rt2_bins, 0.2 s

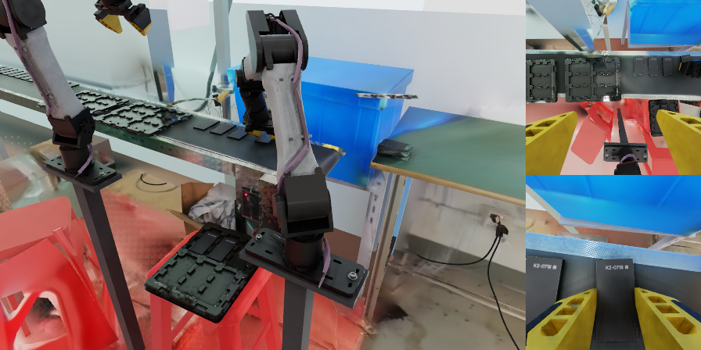R 427 16 17, 53 5 -85, 15 -99 3, 43. L 271 359 310, 46 2 -89, 3 -100 0, 94. Camera -407 -476 439, 74 45 -50, 52 -86 0

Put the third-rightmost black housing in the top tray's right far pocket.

0 109 122 148 129 127 128 174 128 128 128 128 128 128 0
